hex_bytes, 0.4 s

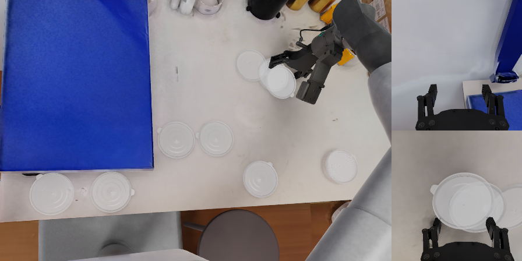R 427 819 384, -15 99 4, -96 -16 22, 72. L -278 601 405, 3 28 96, 100 0 -3, 72. Camera 840, 21 95 24, 98 -22 0

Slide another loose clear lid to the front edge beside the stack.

9A282E8018008037F6000800800800800800800000
